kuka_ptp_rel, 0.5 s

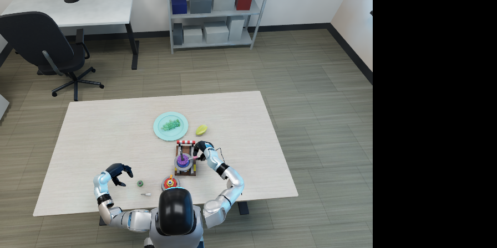R joints -64 -58 57 3 16 38 9, 346 -115 138, -27 75 -60, 96 24 -14, 14, tips -53 71 112, -48 90 118, -62 49 36. L joints -20 49 17 30 5 -36 -58, 240 263 143, -35 -47 -81, 82 -57 -3, 43, tips 4 55 125, 4 107 131, 42 42 54. Camera -154 -32 1215, 56 -3 -83, -7 -100 -1

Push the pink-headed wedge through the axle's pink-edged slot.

R: PTP_REL {A1 0.29, A2 -0.03, A3 -0.08, A4 -0.10, A5 -0.08, A6 -0.06, A7 -0.17}
R: GRIP(0.0)
L: GRIP(48.0)
L: SET_index({index_x 0.2, index_y 0.9, index_z 0.1})
